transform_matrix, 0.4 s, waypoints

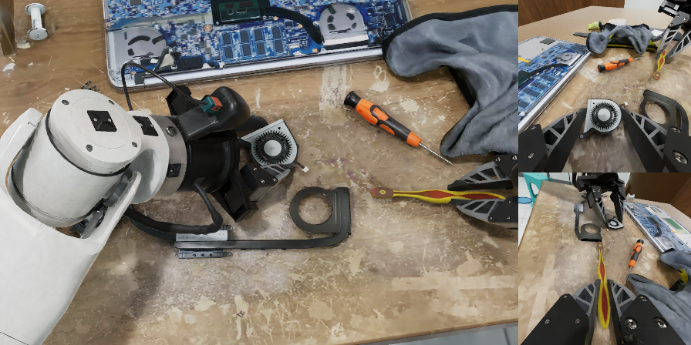R 373 -236 21, 34 64 -69, 94 -30 19, 12. L 464 -51 12, 23 -71 -66, -95 -32 1, 53. Camera 106 19 790, 39 -7 -92, -17 -99 0
right matrix: 0.079 0.935 0.345 0.373 0.710 -0.296 0.639 -0.236 0.699 0.195 -0.688 0.021; gripper: 0.012
left matrix: 0.215 -0.949 0.232 0.464 -0.628 -0.316 -0.711 -0.051 0.748 0.007 -0.664 0.012; gripper: 0.053

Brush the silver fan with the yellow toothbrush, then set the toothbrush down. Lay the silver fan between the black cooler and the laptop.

right matrix: 0.058 0.942 0.329 0.404 0.727 -0.266 0.633 -0.196 0.684 0.203 -0.701 0.050; gripper: 0.000
left matrix: 0.177 -0.964 0.201 0.474 -0.632 -0.268 -0.727 -0.029 0.755 0.002 -0.656 0.037; gripper: 0.036
